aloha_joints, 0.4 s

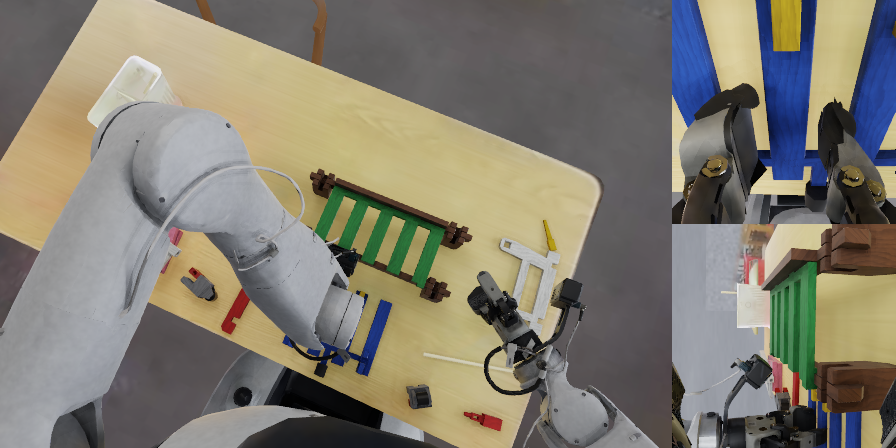R joints -37 -24 -9 -99 42 -33 -6, 390 -143 117, 63 76 -18, 2 -24 -97, 119. L joints -15 -89 56 -109 -103 30 16, 230 73 17, 1 0 -100, 4 -100 0, 32. Camera 204 42 920, 22 9 -97, 39 -92 0
[-0.269, -1.556, 0.973, -1.907, -1.792, 0.519, 0.286, 0.27, -0.648, -0.418, -0.161, -1.734, 0.737, -0.568, -0.102, 0.99]

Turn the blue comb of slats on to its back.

[-0.260, -1.559, 0.976, -1.901, -1.790, 0.516, 0.289, 0.00, -0.648, -0.418, -0.161, -1.734, 0.737, -0.568, -0.102, 1.00]
